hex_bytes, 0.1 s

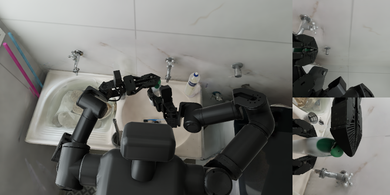R 66 1036 503, -26 50 83, 95 1 30, 39. L 74 919 494, 96 0 27, 27 0 -96, 0. Camera 1267, 2 92 40, 100 -2 0

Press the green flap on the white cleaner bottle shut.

800800800800800800C807F87FE801800800800FFF
